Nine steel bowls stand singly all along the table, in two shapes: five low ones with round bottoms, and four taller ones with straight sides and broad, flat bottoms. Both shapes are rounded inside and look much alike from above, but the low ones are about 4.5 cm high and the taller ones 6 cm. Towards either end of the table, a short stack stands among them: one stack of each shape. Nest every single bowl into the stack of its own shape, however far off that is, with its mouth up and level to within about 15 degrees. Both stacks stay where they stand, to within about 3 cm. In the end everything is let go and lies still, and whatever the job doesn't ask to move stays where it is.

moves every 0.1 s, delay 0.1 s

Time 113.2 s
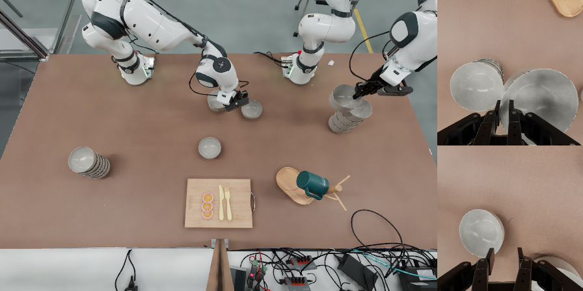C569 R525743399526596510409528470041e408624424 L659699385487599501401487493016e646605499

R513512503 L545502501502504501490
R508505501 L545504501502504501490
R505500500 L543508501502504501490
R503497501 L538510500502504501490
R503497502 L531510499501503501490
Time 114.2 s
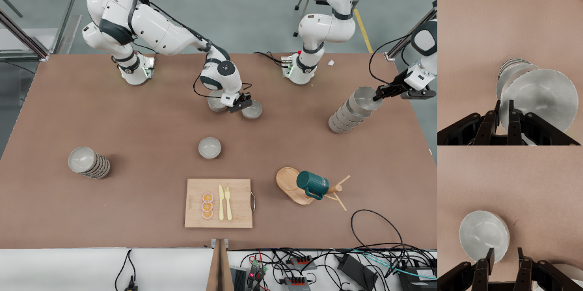C569 R529748400527596510409529471041e411628423 L685705386488599504401488493016e647601488

R500499502 L503507498499503502490
R500499502 L501507497499503502490
R500499502 L500508497499504503490
R500498502 L499508498499504503490
R500498502 L497506498499503503490
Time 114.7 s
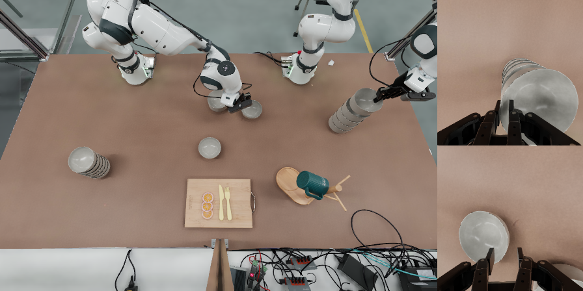C569 R529748400527596510409528471041e412628423 L687708386489599504401489493016e646601486

R500498502 L495504497498503503490
R499498501 L494502497498503503490
R499498500 L494501497498503503490
R499498500 L493501497498503504490
R499498500 L493501497498503504490
R498499501 L493501497498503504490
R498499501 L493501497498503503490
R498499501 L493501497498503503490
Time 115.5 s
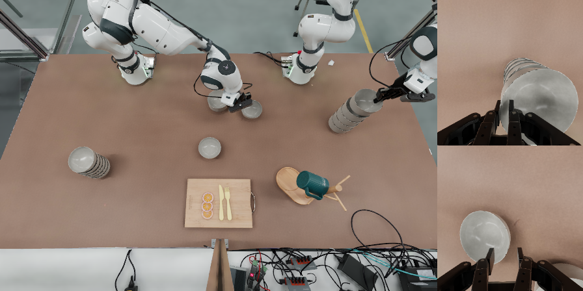C569 R529747400527596510408528472041e412628423 L688709386489599504401489494016e646601484

R498499501 L493501497498503503490
R498499501 L493501498498502504490
R498499501 L493501498498502504490
R498498500 L493501498498502503490
R498498500 L493501498498502503490
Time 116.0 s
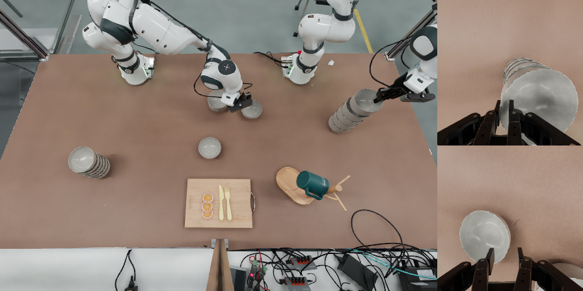C569 R529748400527596509408528472041e412628423 L688709386489599504401489495016e646601484

R498498500 L492501497498501503490
R498498500 L492501498499501503490
R498498500 L492501498499501503490
R498498500 L492501498499501503490
R498498500 L492501498499501503490
R498498500 L492501498499501503490
R498498500 L492501498499501503490
R498499500 L493501498499501503490
R498499500 L495501499
L497501500
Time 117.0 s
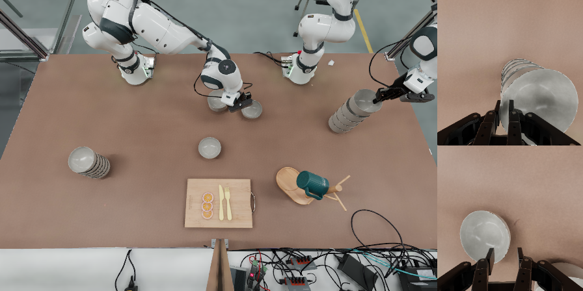C569 R529747400526596509408528472041e412628423 L687709385487599503401487496016e646601484

hold
hold
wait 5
R503510500
R506517499 L501500500501500501490
R507519499
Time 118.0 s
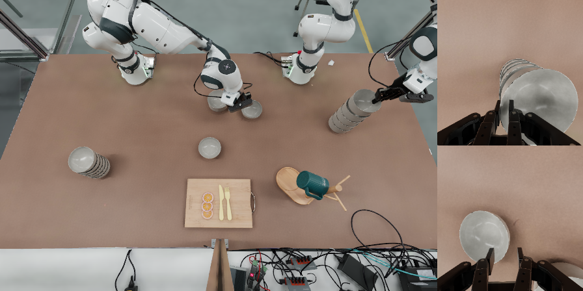C569 R529747400526596509408527472041e412628424 L686709385486599503401486496016e646601484

R510522499 L502502500502500501490
R514523498 L503503499
R516522497 L504504498503500500490
R518519496501500497500 L504503497503500500490
R518518496501500496500 L504502497
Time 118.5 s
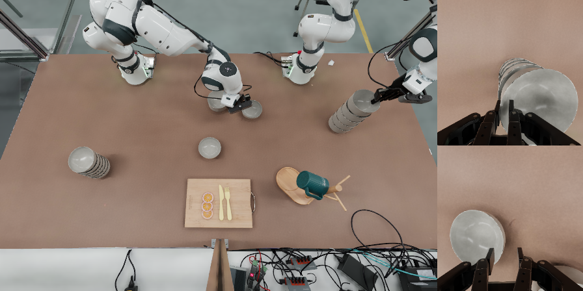C569 R528752400523597509408525471041e414630424 L686710385485599504401485496016e646600483

R518517496501500496500 L505501496
R517517497501500497500 L506501496
R516515497500500497500 L506500496
R516515497500500497500 L505500497
R515514498500500497500 L504500498
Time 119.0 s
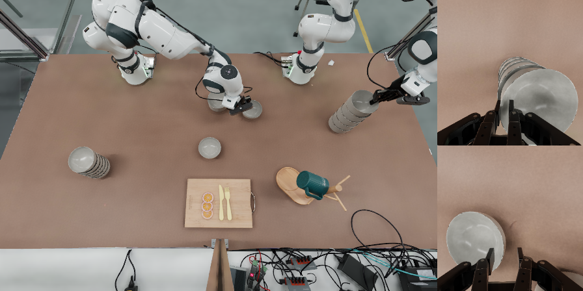C569 R529755400524597509408525471041e415632423 L685712386484599506401484496016e646600481

R515512498500500497500 L504499498
R514511497501500497500 L504499498
R514510497501500497500 L504499498
R513509496501500497500 L504499498
R513509497501500497500 L504499498
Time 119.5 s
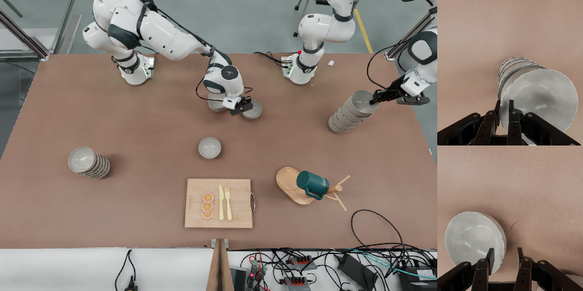C569 R530756400524597509408525471041e416633423 L686712386484599506401484496016e646600481

R512509497501500497500 L503499498
R512509497501500497500 L503499498
R512509497501500497500 L503499498
R512509497501500497500 L503499498
R512508497501500497500 L503499498
R511508498 L502499498
R509506499 L502498498
R507503500 L502498499
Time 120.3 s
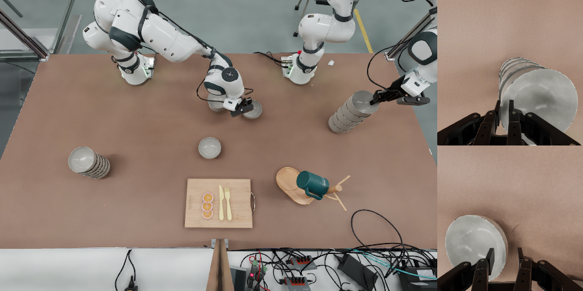C569 R532758399525596509408527472041e417635422 L686712385484599506401485496016e646600481

R506501501 L502499499
R505500501
R505500502
R504501502
R503501502
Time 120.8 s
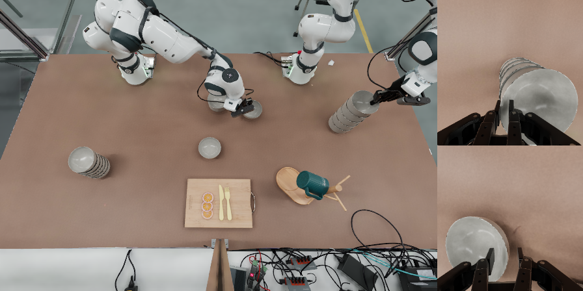C569 R532758399526596509408527472041e417636421 L686712385485599506401485496016e646600480

R502501501
R502500501
R502500501
R502500501
R502500501
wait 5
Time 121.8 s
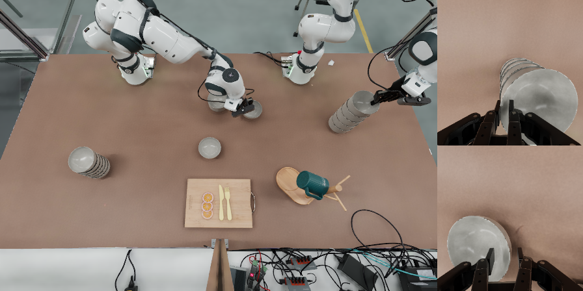C569 R533759400526596510408528472041e418636421 L687712385485599506401485496016e646600480

hold
hold
hold
hold
hold
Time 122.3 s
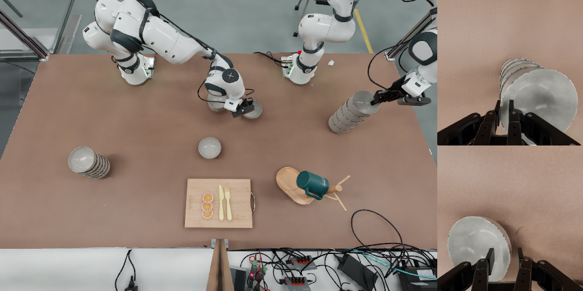C569 R533758399526596510408528471041e418636421 L687712385485599506401485496016e646600480

hold
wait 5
R499500500500500500460 L499500501500500500525
R499500500500500500460 L499500501500500500526
R499500500500500500460 L499500501500500500525
R499500500500500500476 L499500501500500500517
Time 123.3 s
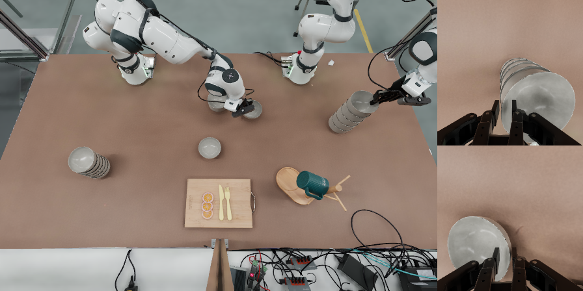C569 R533759399526596510408528471019e418636421 L687712385485599506401485496031e646600480

R499500500500500500485
R499500500500500500485
R499500500500500500485
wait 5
R499495501 L500495500
R499489501 L501489500
R497478500 L503478499
R494468498 L504467497
